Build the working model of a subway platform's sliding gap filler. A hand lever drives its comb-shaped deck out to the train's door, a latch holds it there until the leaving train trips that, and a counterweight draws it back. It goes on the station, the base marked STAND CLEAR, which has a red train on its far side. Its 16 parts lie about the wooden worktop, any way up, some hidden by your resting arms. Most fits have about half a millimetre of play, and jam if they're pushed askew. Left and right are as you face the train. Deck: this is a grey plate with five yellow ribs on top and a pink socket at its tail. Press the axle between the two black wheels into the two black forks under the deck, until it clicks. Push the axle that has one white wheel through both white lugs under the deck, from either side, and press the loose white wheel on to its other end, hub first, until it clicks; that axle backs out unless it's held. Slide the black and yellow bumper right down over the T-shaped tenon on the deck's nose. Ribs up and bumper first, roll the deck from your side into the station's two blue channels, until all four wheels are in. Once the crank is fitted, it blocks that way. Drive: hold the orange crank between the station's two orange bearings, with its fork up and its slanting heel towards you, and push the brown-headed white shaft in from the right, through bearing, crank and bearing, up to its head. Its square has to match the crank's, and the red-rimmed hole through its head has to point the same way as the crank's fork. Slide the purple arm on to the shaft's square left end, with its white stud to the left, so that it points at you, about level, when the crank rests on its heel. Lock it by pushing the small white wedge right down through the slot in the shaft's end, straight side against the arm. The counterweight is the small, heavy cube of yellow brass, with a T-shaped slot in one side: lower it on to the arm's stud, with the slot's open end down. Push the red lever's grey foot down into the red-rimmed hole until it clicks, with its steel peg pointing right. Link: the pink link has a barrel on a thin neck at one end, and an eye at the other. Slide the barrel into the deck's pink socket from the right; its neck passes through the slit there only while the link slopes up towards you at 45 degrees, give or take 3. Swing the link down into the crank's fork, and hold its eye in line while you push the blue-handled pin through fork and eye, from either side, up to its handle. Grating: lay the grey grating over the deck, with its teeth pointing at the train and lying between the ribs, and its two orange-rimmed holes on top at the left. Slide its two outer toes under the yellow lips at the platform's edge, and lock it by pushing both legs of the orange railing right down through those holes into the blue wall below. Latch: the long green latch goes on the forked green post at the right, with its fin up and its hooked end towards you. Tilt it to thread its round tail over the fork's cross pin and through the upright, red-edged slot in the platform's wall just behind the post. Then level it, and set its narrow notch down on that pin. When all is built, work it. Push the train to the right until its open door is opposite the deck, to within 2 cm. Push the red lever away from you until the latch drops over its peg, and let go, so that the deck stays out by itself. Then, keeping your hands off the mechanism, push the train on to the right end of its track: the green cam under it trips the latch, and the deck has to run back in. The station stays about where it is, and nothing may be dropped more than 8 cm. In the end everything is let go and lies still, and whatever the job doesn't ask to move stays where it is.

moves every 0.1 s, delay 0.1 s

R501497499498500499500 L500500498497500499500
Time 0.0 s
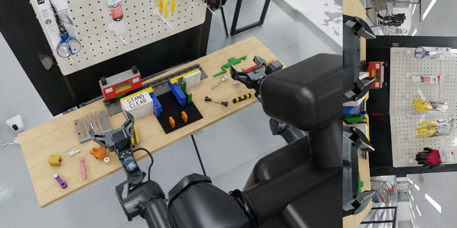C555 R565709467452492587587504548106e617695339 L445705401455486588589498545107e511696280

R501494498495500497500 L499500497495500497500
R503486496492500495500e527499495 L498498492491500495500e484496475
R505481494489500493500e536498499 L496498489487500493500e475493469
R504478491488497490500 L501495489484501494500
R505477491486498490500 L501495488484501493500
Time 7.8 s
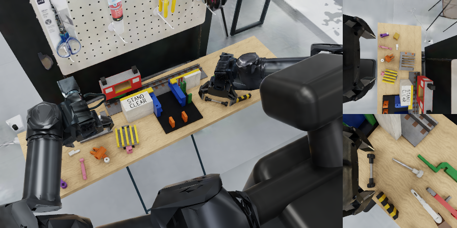C555 R545745438500600500595500470106e617660401 L439702374489598519588500548107e447653292

Re500496502
Re500496502
R500498502
R499499501
R500500500
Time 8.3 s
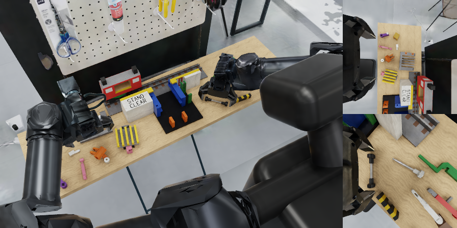C555 R545746437500600500596500471106e616660401 L439702374489598519588500548107e447653292

hold
hold
R500500500500499500460
R500500500500499500460
R500500501500500500460
R500500500500500500460
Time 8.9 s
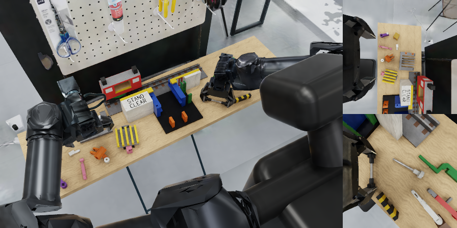C555 R545746437500600500596500471092e616660401 L439702374489598519588500548107e447653292

R499499500500500500460
R499500500500500500460
hold
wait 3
R499495499 L502505499500497500460
R499490499 L503510498500495500460
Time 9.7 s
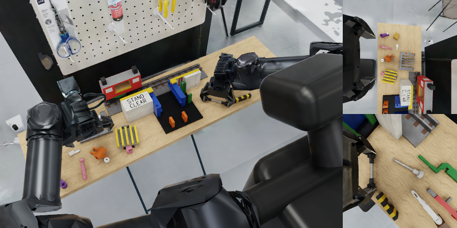C555 R545745437500600500596500471092e616660401 L439702374489597519587500549102e447653291

R497486493500502501490 L507523496500491500460
R495485488500505501490 L510532495501487500460e501503480
R494496483500504501490 L515538493501486500468e501502478
R495505484500503500490 L510535489499487502480
R497507487e499500500 L512529492499491500493
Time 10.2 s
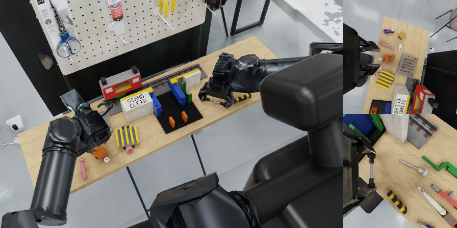C555 R542741433500600500594500466092e619660401 L441714373483597519575500566038e448656285

R497506492e498496502 L510524494499492499500
R499503499500500500490 L508519496500493499500
R500502501 L507516496500494500500e500500495
R500503500 L505513497500495500500e499497496
R499503499 L503510497500497501500
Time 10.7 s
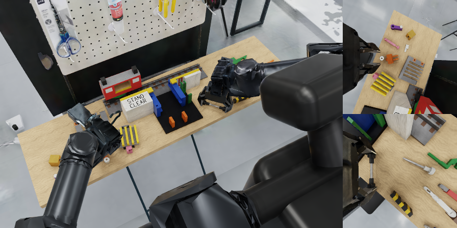C555 R542744430500600500594500465092e618660401 L445725371481597516565500576034e451660281

R500503499 L503507499500497500500
Re499495503 L504508498500497499500
Re499494504 L504508498500497500500
R500498502 L504509497500497500500
R500498502 L504508498e498497499
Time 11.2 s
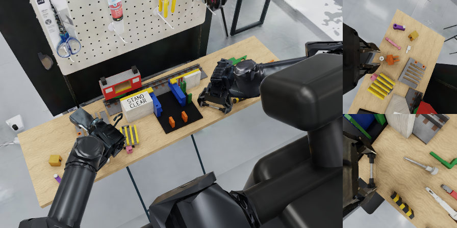C555 R542745430500600500594500465092e617659402 L446728370479596516560500580034e451660280

L503505498e497496500
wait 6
R500501500
hold
R500502499
R501503499
R501504499
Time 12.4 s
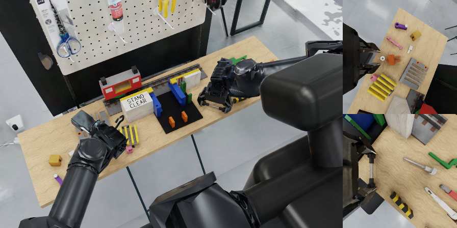C555 R542745430500600500594500465092e617658402 L447730370479597516560500580034e451660280

R501504499
R500502499
hold
hold
hold
R499501499500500500515 L500500500500499500491
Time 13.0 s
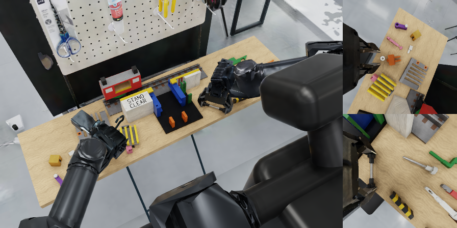C555 R542745430500600500594500465092e617659402 L447730370479597516560500580034e451660280

R500501500500500500515 L500500500500499500491
R500501500500500500513 L500501500500500500494
hold
hold
hold
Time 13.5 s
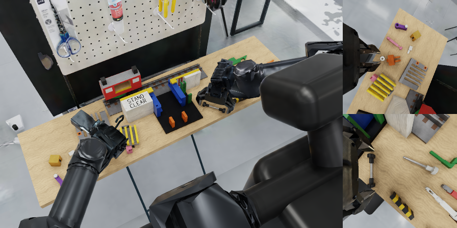C555 R542746430500600500594500465106e617659402 L447729370479597516559500581025e451660280

hold
L502503500500504500500
L502505500500508500500
L502508499500513500500
L501511498500517500500
L499511499500511500500
L497509501500504501500
